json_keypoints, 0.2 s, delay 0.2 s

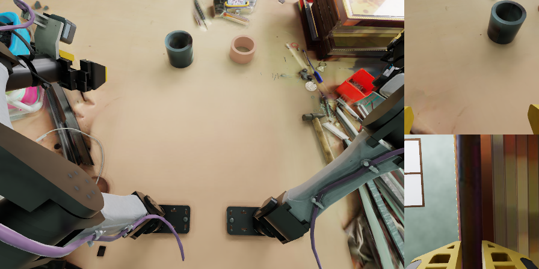R 513 -554 167, 92 -39 -3, -3 2 -100, 13. L 352 306 198, 70 -30 -65, -38 -92 2, 92. Camera 34 13 570, 35 2 -94, 2 -100 -1
{"right": {"points": [402.8, -507.9, 171.3, 513.8, -554.7, 183.7, 513.0, -554.0, 151.2]}, "left": {"points": [267.5, 342.5, 275.1, 330.2, 254.3, 198.8, 373.0, 357.8, 196.5]}}

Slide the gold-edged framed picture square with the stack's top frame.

{"right": {"points": [430.3, -514.5, 172.9, 541.8, -560.7, 182.6, 540.3, -559.8, 150.3]}, "left": {"points": [267.5, 342.4, 275.1, 330.1, 253.7, 198.8, 373.2, 358.1, 196.5]}}
